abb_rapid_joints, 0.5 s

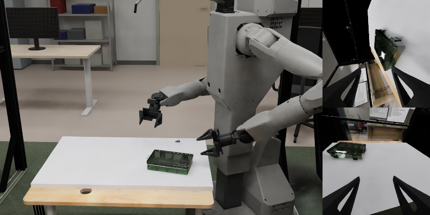R joints 12 -27 14 109 -6 -13 37, 480 -83 103, 54 77 -34, 83 -55 8, 81. L joints -38 76 -27 -125 -35 27 -28, 337 270 108, 90 -33 -29, -27 9 -96, 75. Camera 1061 1694 881, -33 -88 -34, -94 35 0
T_ROB_R: MoveAbsJ [11.6,-26.7,14.4,109.4,-6.1,-13.4,37.0], vmax, fine, tool0;
T_ROB_R: g_MoveTo 81.3;
T_ROB_L: MoveAbsJ [-37.7,75.6,-26.8,-125.1,-34.6,27.3,-27.6], vmax, fine, tool0;
T_ROB_L: g_MoveTo 74.8;

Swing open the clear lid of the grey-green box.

T_ROB_R: MoveAbsJ [0.5,-27.9,21.5,100.9,-5.0,-6.9,48.4], vmax, fine, tool0;
T_ROB_R: g_MoveTo 81.0;
T_ROB_L: MoveAbsJ [-36.5,74.4,-26.9,-124.3,-35.4,27.2,-26.9], vmax, fine, tool0;
T_ROB_L: g_MoveTo 68.5;
